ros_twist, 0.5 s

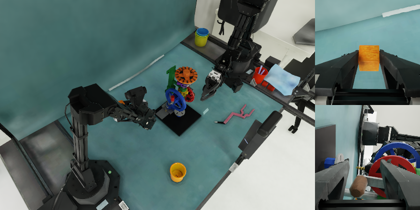R -50 -100 110, -19 97 -14, -10 13 99, 37. L 185 172 77, 93 -4 -37, -13 -96 -24, 24. Camera -332 450 824, 43 -42 -80, -69 -72 0

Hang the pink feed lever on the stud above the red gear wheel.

right_twist: {linear: {x: -0.071, y: 0.003, z: 0.007}, angular: {x: -0.37, y: -0.06, z: 0.22}}
right_gripper: {position: 0.038}
left_twist: {linear: {x: -0.105, y: 0.002, z: -0.006}, angular: {x: 0.19, y: -0.10, z: -0.25}}
left_gripper: {position: 0.009}
